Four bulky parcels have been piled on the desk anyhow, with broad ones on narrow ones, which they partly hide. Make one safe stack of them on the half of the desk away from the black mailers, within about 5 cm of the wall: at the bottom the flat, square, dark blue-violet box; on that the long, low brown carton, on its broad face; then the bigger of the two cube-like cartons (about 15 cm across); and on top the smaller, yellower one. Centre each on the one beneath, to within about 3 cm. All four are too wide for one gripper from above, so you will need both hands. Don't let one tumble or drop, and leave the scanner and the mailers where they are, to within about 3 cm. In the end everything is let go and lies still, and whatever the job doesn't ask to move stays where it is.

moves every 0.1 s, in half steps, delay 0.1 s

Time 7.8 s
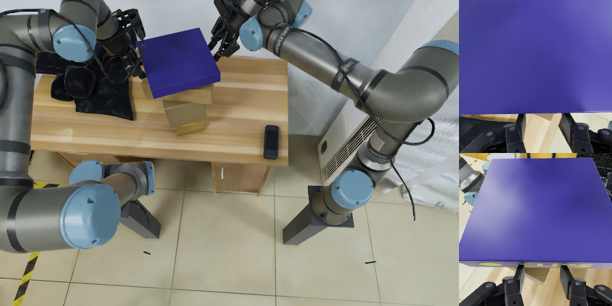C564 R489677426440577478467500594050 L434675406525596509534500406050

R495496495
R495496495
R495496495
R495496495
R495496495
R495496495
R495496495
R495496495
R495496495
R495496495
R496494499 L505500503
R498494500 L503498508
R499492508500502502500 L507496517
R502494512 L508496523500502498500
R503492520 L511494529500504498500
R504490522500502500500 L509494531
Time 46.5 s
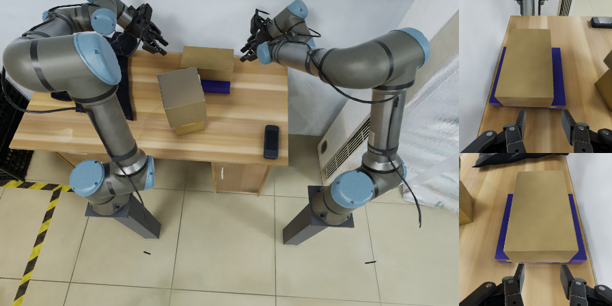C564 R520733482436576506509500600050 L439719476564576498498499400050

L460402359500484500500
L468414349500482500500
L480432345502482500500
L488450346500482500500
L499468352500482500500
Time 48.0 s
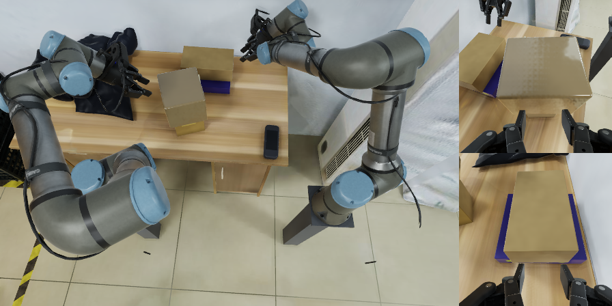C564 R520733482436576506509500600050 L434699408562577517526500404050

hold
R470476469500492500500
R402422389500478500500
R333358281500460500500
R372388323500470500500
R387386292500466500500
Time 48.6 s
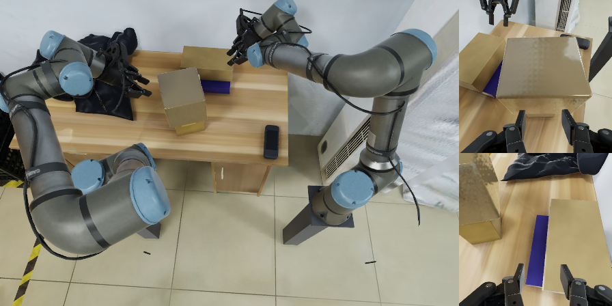C564 R501718460436576496494500600050 L434699408562577517526500404050

R411396286500466498500
R420408307500470500500
R465450390500482500500
R492488465
R493490469
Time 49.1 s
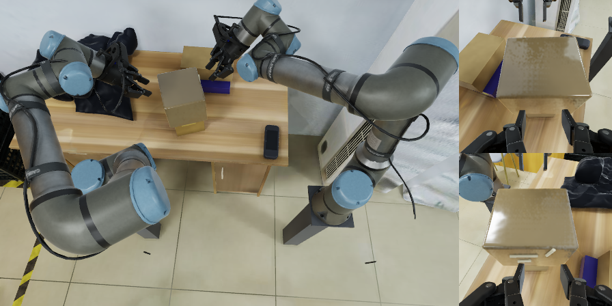C564 R485700425438577484474500597050 L434699408562577517526500404050

hold
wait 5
R500512500 L504510501
R498522498 L506520501
R495530497 L509530503
R493530497500502500500 L510530500
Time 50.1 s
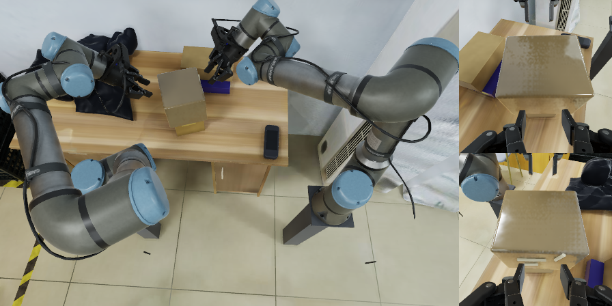C564 R485701422438577483473500596050 L435701409562577517526500404050

R495530497 L511530502
R495530497 L510530500
R495530495 L511530502
R493530495 L510530500
R495530497 L510528500
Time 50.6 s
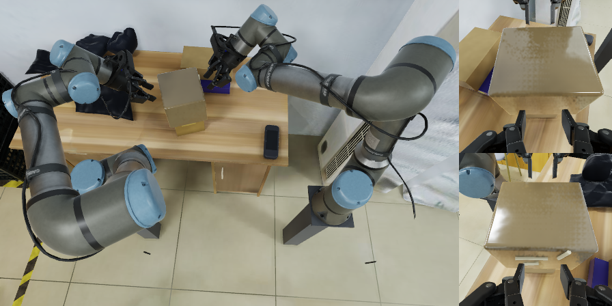C564 R484708422438576483474500597050 L437708409562577517526500404050

R495530497500502498500 L510528500500502500500
R493530497 L511528502
R491528495 L513528502
R493518497 L508520501
R491514495 L512516500
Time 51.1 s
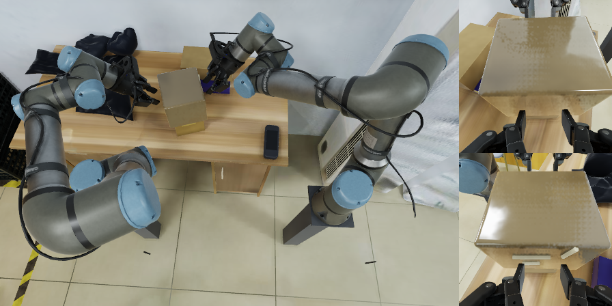C564 R483714421438577484475500597050 L438714410562577516525500403050

R489514496 L513514502
R487514496 L514514502
R489508496 L514508502
R487502496 L514502502
R487500496 L513500502
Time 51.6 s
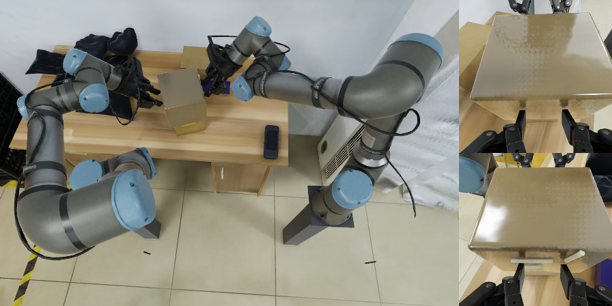C564 R481716420438577484475500597050 L441716410562577516526500403050

R489498498 L508500501
R491496497 L506500501
R493496497 L506500501
R493492497 L504496499
R495490497 L504492499
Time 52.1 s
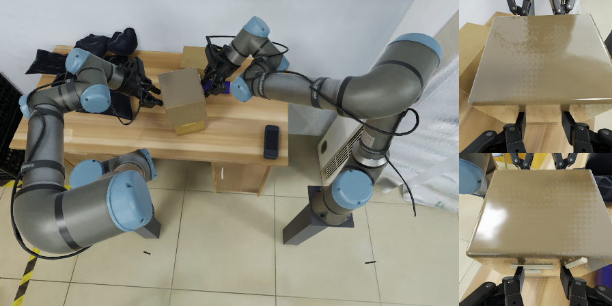C564 R480716420438577484475500597050 L442716411562577516526500403050

R495480497 L504482499
R496472499 L504476499
R496464499 L504470499
R495462497 L504468499
R495472497 L504478499
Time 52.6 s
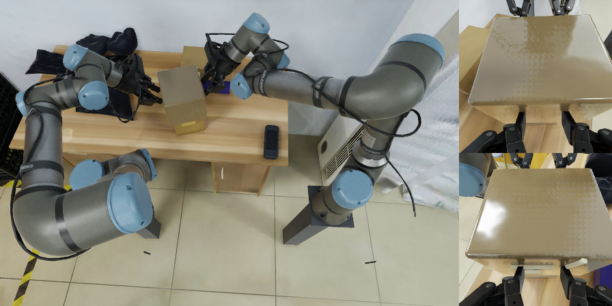C564 R480713420439577484475500597050 L442712410562577516526500403050

R495484497 L504488499
R494494499 L504498499
R494494499
R496494499
R495496497 L504498499
R495496497 L504498499
R495496497 L504498499
R495496497 L504498499
R495496497 L504498499
R495496497 L504498499
R495496497 L504498499
R495496497 L504498499
R496496501 L505498503
R499496504 L505498507
R500496512500502502500 L509498515500502498500
R503496516 L510498521
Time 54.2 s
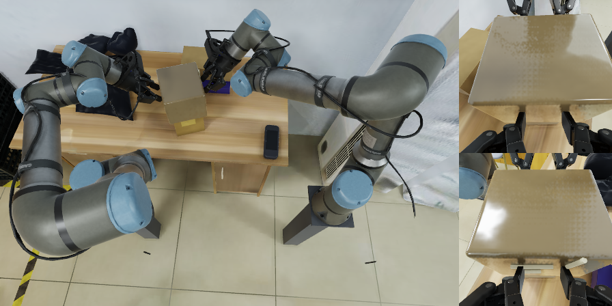C564 R480710421438577484475500597050 L442710411562577516525500403050

R504496524 L513498526502504498500
R504496526500502502500 L513498530
R505496528 L513498530502504500500
R504496526500504500500 L513498530
R504496526 L511498531500504500500
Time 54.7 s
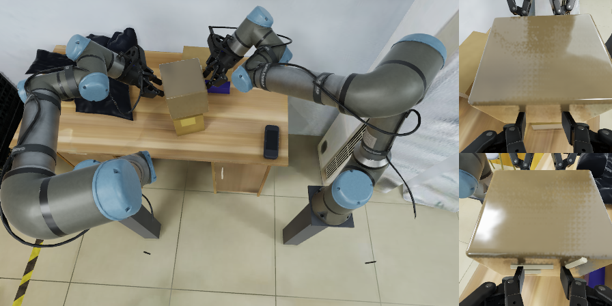C564 R482710426438577486477500597050 L444710417562577515523500403050

R506496525 L513498530
R506496525500502502500 L514498532500504498500
R506496525498504502500 L513498530500504498500
R504498526 L511498531
R504498526500504500500 L513496530500506500500
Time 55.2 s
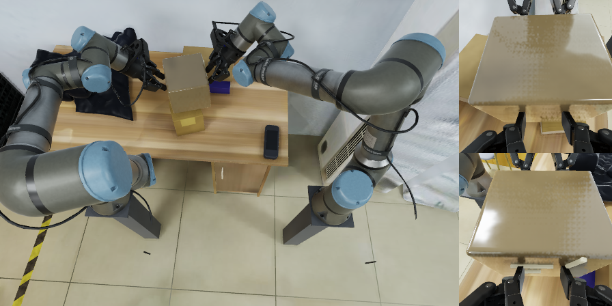C564 R484710432437577487480500598050 L446710424563577513521500402050

R504498526 L514498532
R506498525500504500500 L514498532502506500500
R504496526 L511498531
R506496523500504502500 L513498530502506498500
R504496524500504500500 L513498530
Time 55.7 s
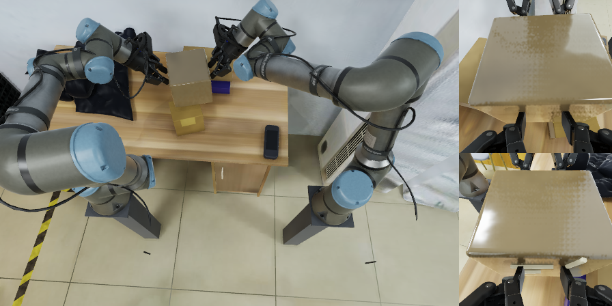C564 R486710438437577489483500598050 L448710432563577511518500402050

R506498523500506500500 L513498530500506498500
R504498526 L513496530
R506498525500504502500 L513496530500506500500
R504496526500504502500 L513498530
R506498523 L513498530500506500500
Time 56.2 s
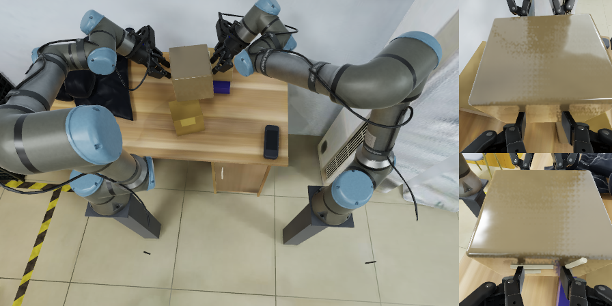C564 R488710444437577491486500599050 L450710439563577509514500401050

R504498524500504500500 L513500530500506498500
R504498524500504500500 L513498530500506498500
R504496524500506500500 L513498530500506498500
R506496525 L515498530
R506496525500504500500 L515498530502506500500
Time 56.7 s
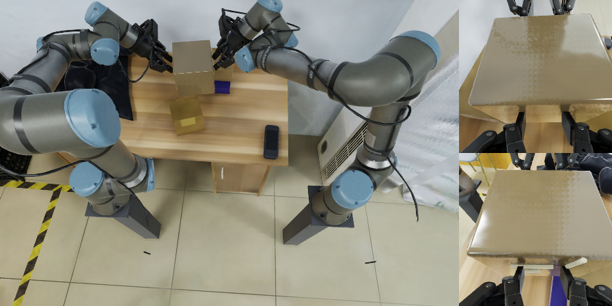C564 R490710449436577493490500600050 L451710446564577506511499401050

R504498526500504500500 L515498530
R504498524500506502500 L513498530502506500500
R504498524 L513500530500506500500
R504496524500504502500 L513498530500506498500
R504498524500504500500 L513498528500506498500
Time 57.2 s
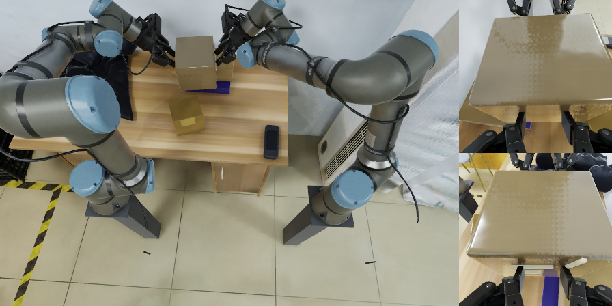C564 R492710455436577496494500600050 L453710453564577504507500400050

R504498524 L515498528
R506498525500504500500 L515498530500506500500
R506498525500504500500 L515498530
R504496524500506500500 L515498530500506500500
R504498524 L515500528
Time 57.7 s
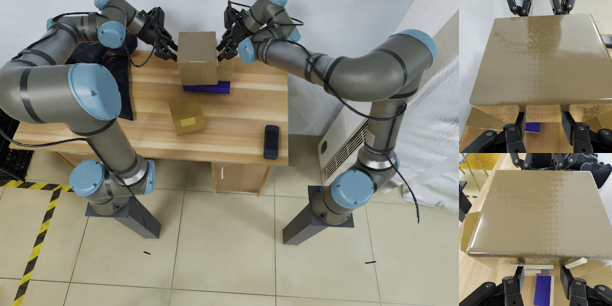C564 R494710461436577498497500600050 L455710460564577502503500400050

R504496524500504500500 L515498530500506498500
R504498526500504502500 L515498528500506498500
R504496526 L515498530500506498500
R504498526500504502500 L515498528500506500500
R504496526 L515498530
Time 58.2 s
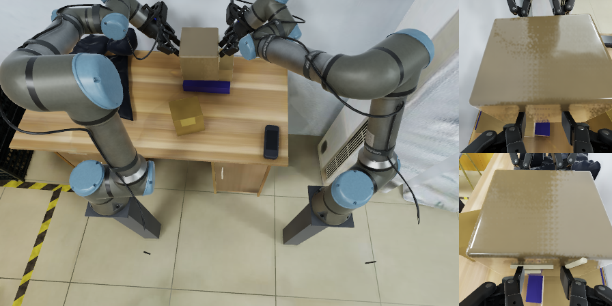C564 R496710466436577501501500600050 L457710467564577500500500400050

R504496526500504500500 L515498530500506500500
R504496526 L515498530
R504496524500504500500 L515498528
R504498526 L515498528500504498500
R504498526500504500500 L515498528
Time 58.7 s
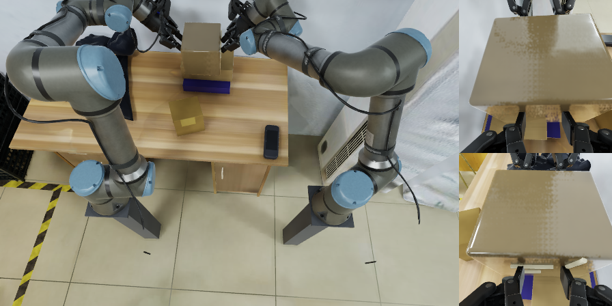C564 R498710472436577502504500600050 L459710474564577498497500400050

R505498528 L517500530500506498500
R504500526500504500500 L517502528
R504500526 L517502528
R501500516 L513500516
R500502514 L513502514500502500500
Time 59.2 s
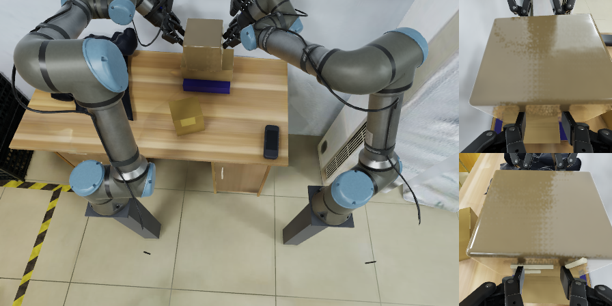C564 R499710478436577504506500600050 L461710481564577496494500400050

R500504514500502502500 L513506514
R503506516 L513508518500504500500
R501504516 L513508516
R500504512 L510504510
R497506509 L509508507
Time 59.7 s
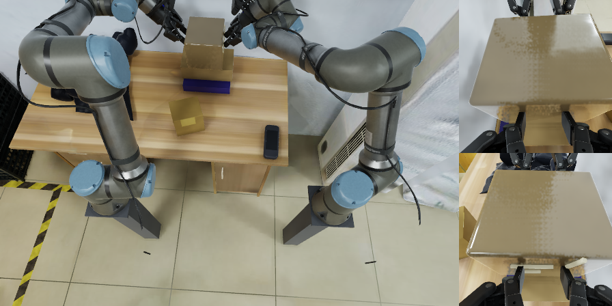C564 R501712481436577505508500600050 L462712485564577495493500400050

R497508507 L509508505
R497510507 L509512507
R497508507 L509510505
R497504505 L509508505
R496504501 L508506501
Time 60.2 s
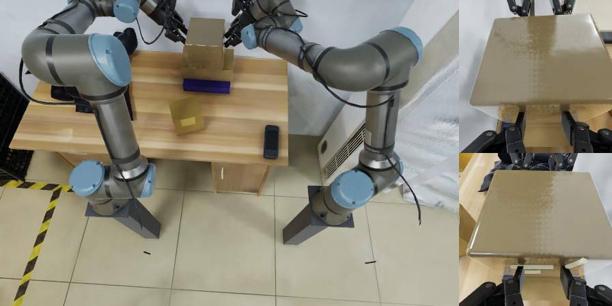C564 R501714483436577505508500600050 L463714486564577495493500400050

R496504501 L508506499
R496506499 L508506499
R496508499 L508508497
R496508499 L506508497
R496506499 L506508497
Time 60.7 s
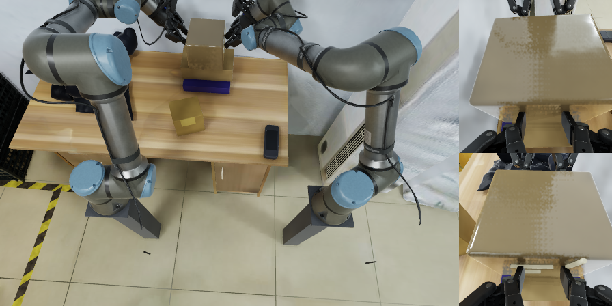C564 R501715483436577505508500600050 L463715487564577495493500400050

R496504499 L506506499
R496504499 L506506499
R496504499 L506506497
R496506499 L506506497
R498504498 L506504497
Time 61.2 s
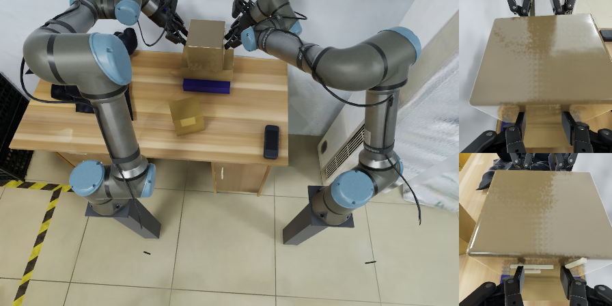C564 R501717483436577505508500600050 L463717487564577495493500400050

R500502500 L502502498
R502500500 L500502498
R502500500
R504502499 L498502500
L498502500
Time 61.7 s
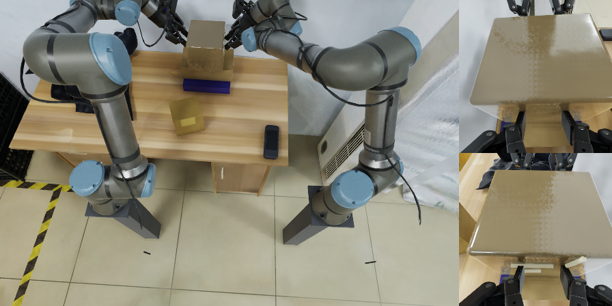C564 R502717484436576505507500600050 L463717487564577495493500400050

hold
hold
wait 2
R510494500 L492494499
R518488499 L482488501
R522480498 L478478502
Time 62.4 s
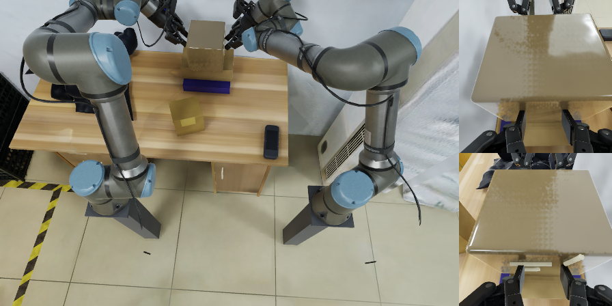C564 R503717484436576505507500600050 L462717487564577495493499400050

R516474497 L484470503
R510470498 L490468500
R506466501 L492468499
R506466501 L492466499
R508466501 L492466501
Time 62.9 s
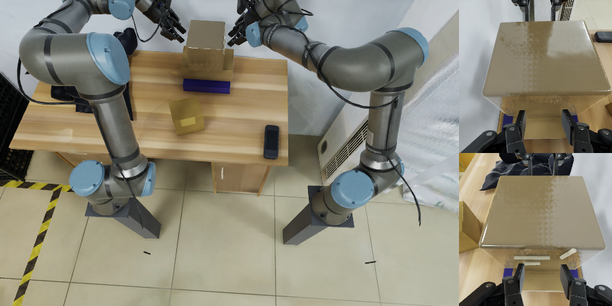C564 R506711483436577505507500600050 L459712487564577495493499400050

R508468499 L492466501
R506468499 L492468501
R506468499 L492466501
R506466501 L492466501
R508466501 L492466499
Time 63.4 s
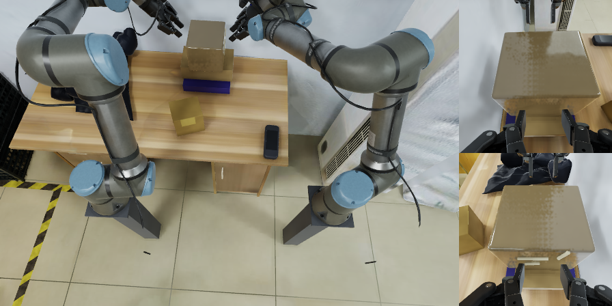C564 R507705483436577505507500600050 L457705487564577495493499400050

R506466501 L492466499
R504478499 L494476499
R502488500 L498488500
hold
hold
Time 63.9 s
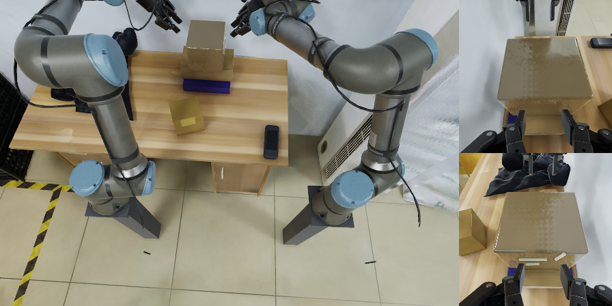C564 R508700483436576505507500600050 L456700487564577495493499400050

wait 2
L497496494
L486496480
L474496458500496500500
L460498432500492500500
L454500410500488500500
L449506393500486500500
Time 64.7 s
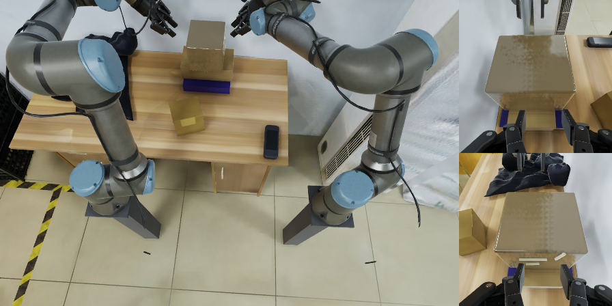C564 R508700483436576505507500600050 L451700479564577497496500400050

L450516377500484500500
L452528364500484500500
L459542355500484500500
L466554352500482500500
L477566354500482500500
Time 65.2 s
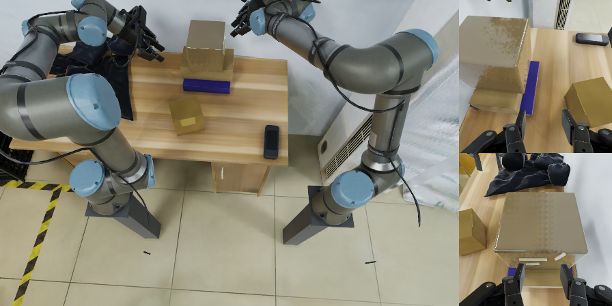C564 R509700483436576505507500600050 L441705449564577505508499400050

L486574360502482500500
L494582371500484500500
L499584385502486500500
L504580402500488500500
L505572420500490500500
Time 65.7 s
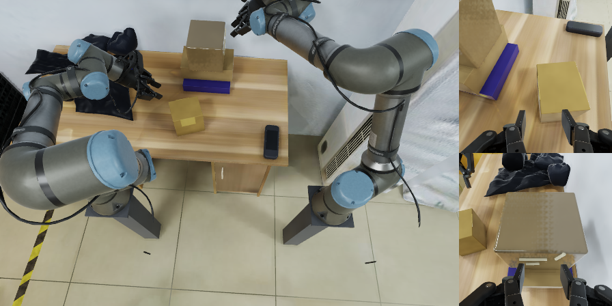C564 R509700483436576505507500600050 L439723420563577513520500402050

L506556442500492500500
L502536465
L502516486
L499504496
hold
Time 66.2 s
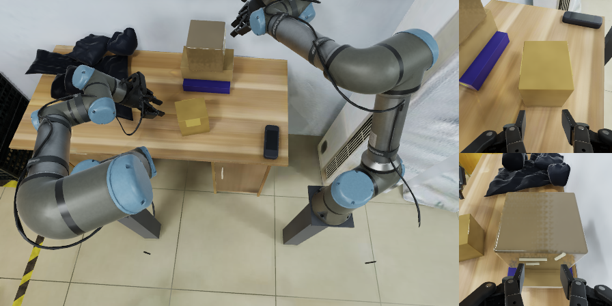C564 R509700483436576505507500600050 L440732410562577516525500403050

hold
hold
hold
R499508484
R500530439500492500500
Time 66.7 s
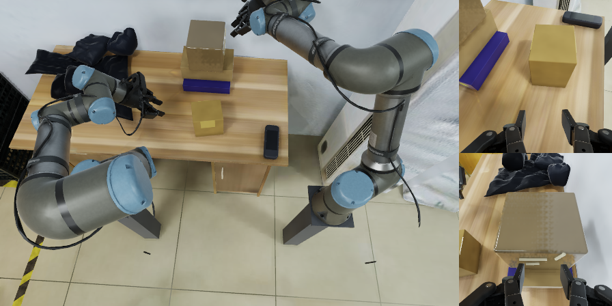C564 R509700483436576505507500600050 L439732409562577516525500403050

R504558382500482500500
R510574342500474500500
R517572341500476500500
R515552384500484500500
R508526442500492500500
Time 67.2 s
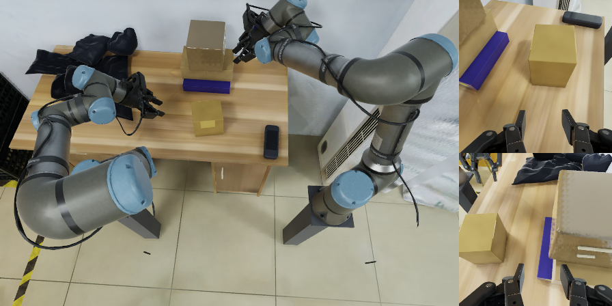C564 R511713456436577496494500600050 L439732409562577516525500403050

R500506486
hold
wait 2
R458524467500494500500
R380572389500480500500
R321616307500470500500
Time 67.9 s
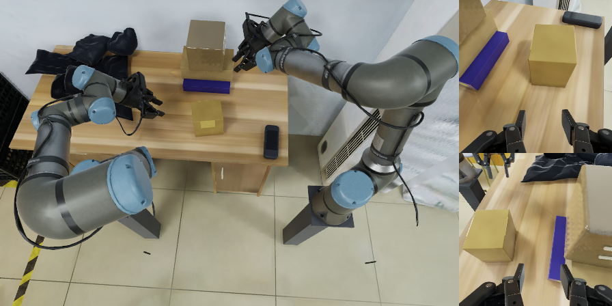C564 R507717448436576493489500599050 L439732409562577516525500403050

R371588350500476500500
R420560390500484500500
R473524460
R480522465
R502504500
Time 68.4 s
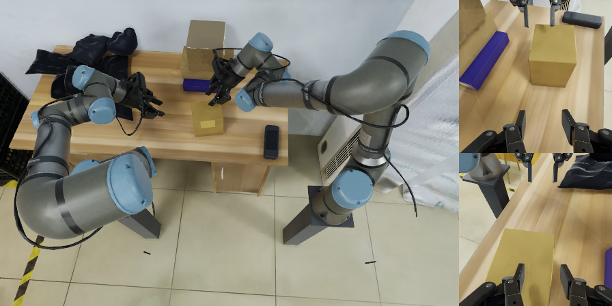C564 R484732421437576484475500597050 L439732409562577516525500403050

R502504502
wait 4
R510502498500502500500 L512502500
R521502494500504500500 L522502500500502500500
R531504491500506500500 L531504501500506500500
R531502491500506500500 L531502501500506500500
